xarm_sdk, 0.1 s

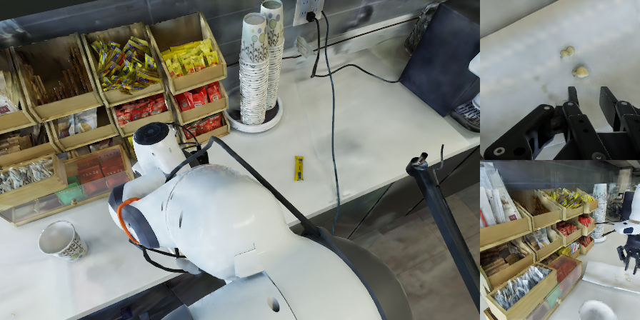R 402 12 66, -2 1 -100, -98 21 2, 30. Camera 0 -6 860, 52 -21 -83, -39 -92 -1
arm.set_servo_cartesian([402.4, 12.1, 66.2, 178.8, 0.4, -102.1])
arm.set_gripper_position(290)

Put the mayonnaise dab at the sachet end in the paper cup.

arm.set_servo_cartesian([398.8, 9.1, 59.6, 178.5, 0.0, -114.2])
arm.set_gripper_position(285)
